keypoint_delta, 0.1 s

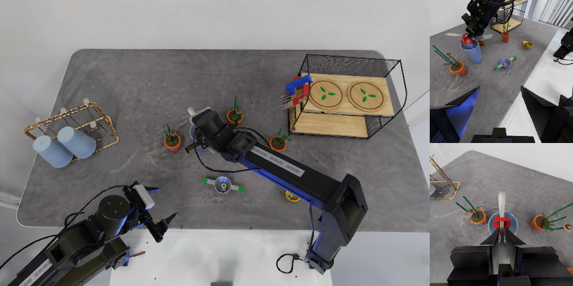R -39 732 370, -35 73 59, 87 2 50, 8. L -143 715 142, 62 64 47, 62 -2 -79, 84. Camera 887, -1 91 41, 100 1 0

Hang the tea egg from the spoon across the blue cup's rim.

R501512501504499502490499494 L500500500503500497497500503
